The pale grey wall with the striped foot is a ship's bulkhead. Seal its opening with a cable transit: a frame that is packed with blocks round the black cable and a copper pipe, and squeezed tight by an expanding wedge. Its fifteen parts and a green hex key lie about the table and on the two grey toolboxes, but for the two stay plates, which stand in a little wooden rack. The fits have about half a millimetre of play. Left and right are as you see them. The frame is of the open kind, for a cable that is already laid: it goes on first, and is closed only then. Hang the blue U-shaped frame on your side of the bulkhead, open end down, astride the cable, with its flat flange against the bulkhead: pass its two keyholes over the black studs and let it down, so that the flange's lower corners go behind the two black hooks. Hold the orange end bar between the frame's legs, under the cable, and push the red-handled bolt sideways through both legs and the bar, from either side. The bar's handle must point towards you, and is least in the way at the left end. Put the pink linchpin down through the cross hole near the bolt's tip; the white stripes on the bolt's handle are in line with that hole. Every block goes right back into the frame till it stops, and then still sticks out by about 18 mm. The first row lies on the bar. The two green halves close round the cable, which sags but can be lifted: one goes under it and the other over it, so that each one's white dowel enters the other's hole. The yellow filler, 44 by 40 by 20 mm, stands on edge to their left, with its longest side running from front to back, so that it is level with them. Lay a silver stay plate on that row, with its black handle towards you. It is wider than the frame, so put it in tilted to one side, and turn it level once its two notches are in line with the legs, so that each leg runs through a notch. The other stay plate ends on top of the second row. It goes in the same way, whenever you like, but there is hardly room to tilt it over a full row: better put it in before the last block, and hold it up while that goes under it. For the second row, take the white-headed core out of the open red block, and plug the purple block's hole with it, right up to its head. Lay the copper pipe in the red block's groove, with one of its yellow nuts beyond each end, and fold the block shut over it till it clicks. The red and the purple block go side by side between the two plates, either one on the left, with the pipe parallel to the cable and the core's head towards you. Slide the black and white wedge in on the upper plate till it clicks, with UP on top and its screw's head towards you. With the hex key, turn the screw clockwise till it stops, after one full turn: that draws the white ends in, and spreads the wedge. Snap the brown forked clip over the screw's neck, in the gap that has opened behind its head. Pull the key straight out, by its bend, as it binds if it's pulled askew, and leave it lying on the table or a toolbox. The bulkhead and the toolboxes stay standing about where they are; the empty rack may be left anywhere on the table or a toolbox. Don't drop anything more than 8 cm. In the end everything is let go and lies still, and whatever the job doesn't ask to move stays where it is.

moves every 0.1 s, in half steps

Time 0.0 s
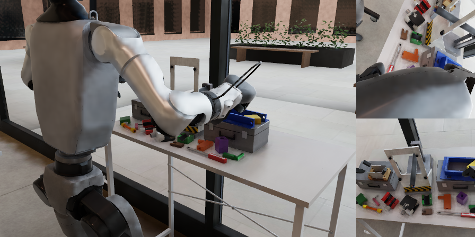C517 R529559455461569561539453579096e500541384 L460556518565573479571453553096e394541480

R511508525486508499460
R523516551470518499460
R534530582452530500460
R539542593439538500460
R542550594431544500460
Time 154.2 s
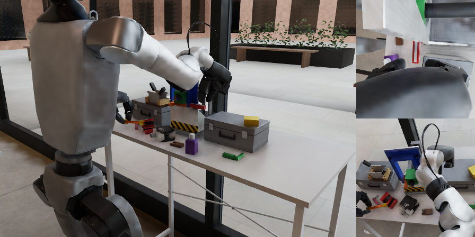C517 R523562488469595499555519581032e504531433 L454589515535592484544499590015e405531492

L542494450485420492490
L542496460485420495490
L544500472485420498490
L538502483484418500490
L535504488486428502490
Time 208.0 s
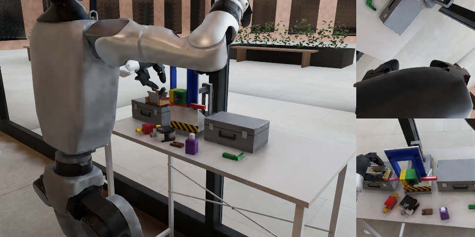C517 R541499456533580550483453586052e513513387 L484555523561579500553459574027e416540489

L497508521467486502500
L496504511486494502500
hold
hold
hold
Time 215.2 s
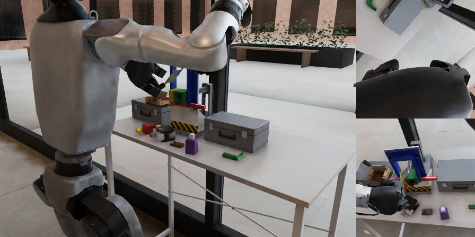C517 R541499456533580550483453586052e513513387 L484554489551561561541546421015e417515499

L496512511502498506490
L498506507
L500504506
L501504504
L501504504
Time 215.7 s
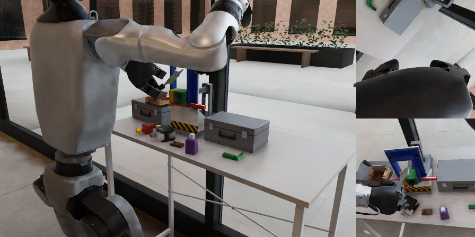C517 R541499456533580550483453586052e513513387 L484555490550561562540547422015e417515499

hold
hold
hold
hold
L500504503500496500490
L501504507498492501490
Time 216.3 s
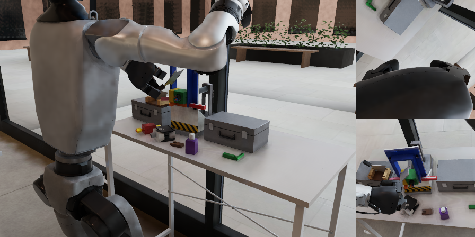C517 R541499456533580550483453586052e513513387 L484556490548561563541547422015e417515499

L505502512500492500490
L509500513
L512498516
L513498515
L513496515
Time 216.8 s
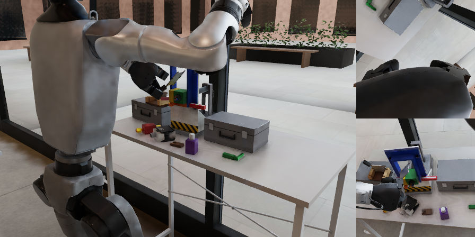C517 R541499456533580550483453586052e513513387 L485557493546562564543547423015e419516499

L513494515
L512494514
L512494514
L513494515
L514494517
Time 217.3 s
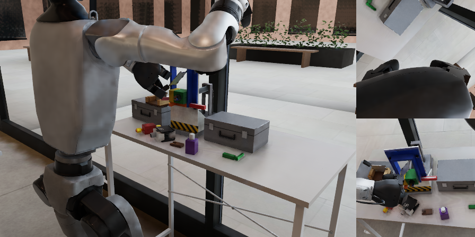C517 R541499456533580550483453586052e513513387 L488557495546562563543547423015e420516499

L513494518
L512496516
L512494516
L512494514
L506494510505500506490
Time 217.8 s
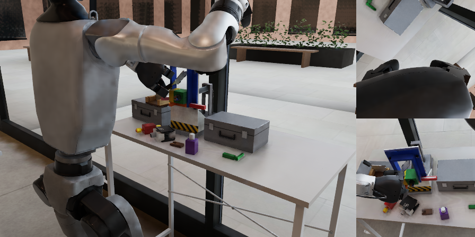C517 R541499456533580550483453586052e513513387 L490557498546562563543546423015e422516498

L501496507509500511490
L495496507513500518490
L494498508516498521490
L494498505516498521490
L494500505514498519490
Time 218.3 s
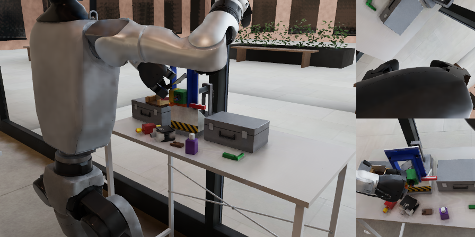C517 R541499456533580550483453586052e513513387 L489556499539560570536560428015e426513498

L494500505513500518490
L494502505513500518490
L494502505517500522490
L494502505518498527490
L493502504517498525490
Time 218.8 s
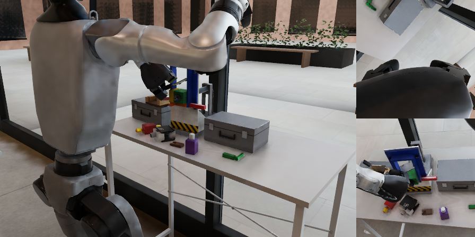C517 R541499456533580550483453586052e513513387 L488557500530557577526573437015e431510497

L493504504514498522490
L493502504514500519490
L494502505513500518490
L493500504514500522490
L494500502515498524490
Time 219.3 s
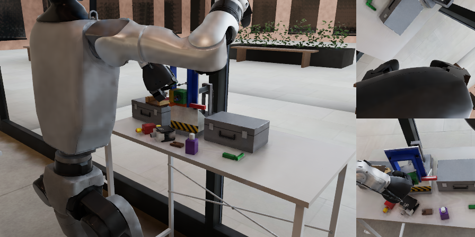C517 R541499456533580550483453586052e513513387 L487557501522551583515582445015e436508495

L494498502515498524490
L494500502511498519490
L496502501511500519490
L496506501513500521490
L496506501517500522490
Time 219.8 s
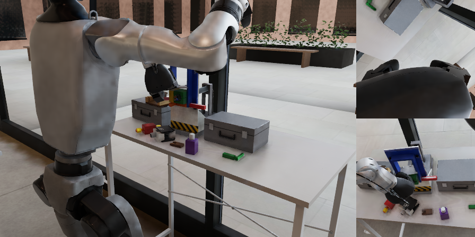C517 R541499456533580550483453586052e513513387 L487557502515544588502589455015e442507493

L498506501517500522490
L498504501510500515490
L498502501504500507490
hold
hold
L498500501500500503537
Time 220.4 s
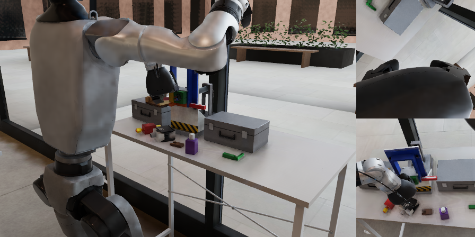C517 R541499456533580550483453586052e513513387 L487558502512540591496592460016e446507490

L498500501500500503537
L498500501501498502530
L500496503502498499519
L501496502502500499513
L501496502502500499509
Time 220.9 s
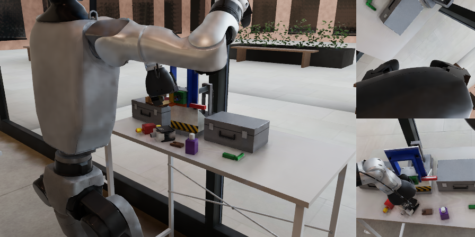C517 R541499456533580550483453586052e513513387 L486558502511541591495591459040e446507490

L501496502502500499507
L501498502502500499506
L500498500502500499505
L500500500500500500505
L498494486500500500505
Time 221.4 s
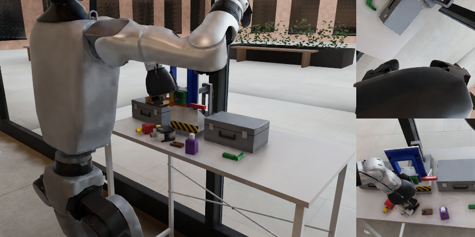C517 R541499456533580550483453586052e513513387 L486558502511540591495592461042e445507491

L498490473500500500505
L493496450488502489505
L491506438479502479500
L484534445463500463500
L479558457454500453500
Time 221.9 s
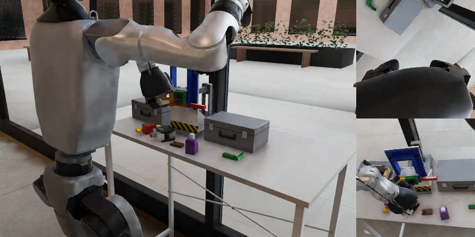C517 R541499456533580550483453586052e513513387 L483561493515551585507585448043e439511494

L474570488450498446500
L477568507450498443500
L477566528452498441500
L475566538453498440500
L470564548455496439500
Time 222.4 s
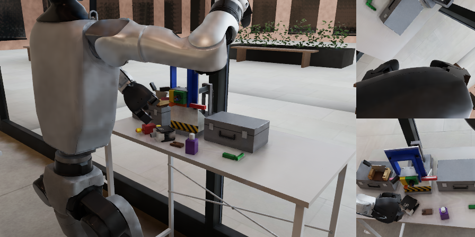C517 R541499456533580550483453586052e513513387 L474579497534571561539549422043e416524497

L464564556457492439500
L465552551465490448500
L467542547473488454500e495548476
L481522530485492473500
L486514515492494488500
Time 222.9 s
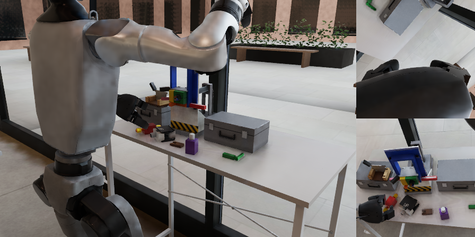C517 R541499456533580550483453586052e513513387 L469588506554569549555516418043e411534492

L489510499
L493506495
L493508492
L493508492
L495506494
